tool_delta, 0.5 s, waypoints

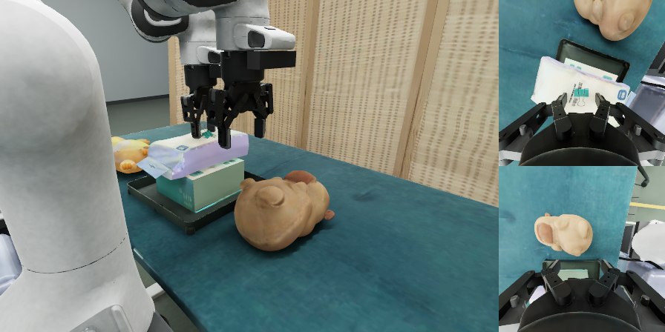R -12 161 524, 0 100 0, -68 0 -73, 85. L -114 192 709, 0 100 -1, -42 -1 -91, 60. Camera 364, 0 38 92, 100 0 0

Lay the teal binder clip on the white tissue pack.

R500500500500500500501 L497500435502500499499
